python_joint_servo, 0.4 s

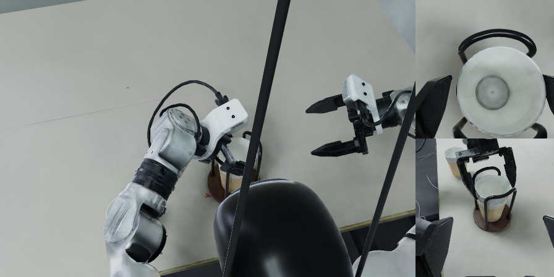R joints -85 -82 99 30 91 -14 78, 318 -186 181, 24 88 -42, 96 -27 0, 81. L joints -82 19 -43 37 -17 46 -61, 356 -66 108, 9 -68 -73, -99 -16 3, 81. Camera -148 120 879, 57 -15 -81, -25 -97 0
right.servo_j([-1.484, -1.435, 1.722, 0.519, 1.584, -0.241, 1.356])
right.gripper.move(0.081)
left.servo_j([-1.430, 0.327, -0.744, 0.637, -0.290, 0.802, -1.063])
left.gripper.move(0.081)

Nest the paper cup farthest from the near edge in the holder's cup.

right.gripper.move(0.082)
left.servo_j([-1.440, 0.497, -0.722, 0.457, -0.319, 0.897, -1.158])
left.gripper.move(0.082)
